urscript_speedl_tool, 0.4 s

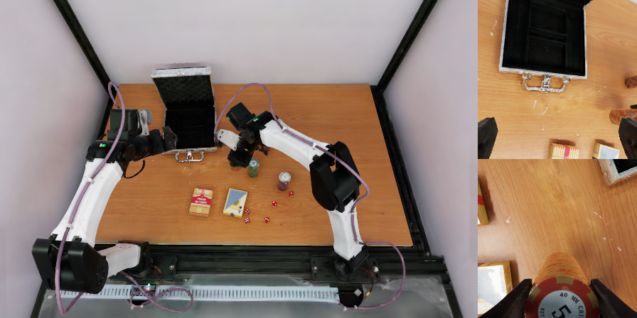R -26 862 509, -34 93 11, 34 2 94, 39. L -248 743 500, 25 75 62, 92 -37 8, 89. Camera 965, -2 86 51, 100 2 0

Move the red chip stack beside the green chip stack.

speedl(in_tool([-0.027, 0.000, 0.073, 0.00, -0.01, -0.02]), a=5) # right
rq_move(175) # right
speedl(in_tool([0.000, 0.000, 0.000, 0.00, 0.00, 0.00]), a=5) # left
rq_move(0) # left
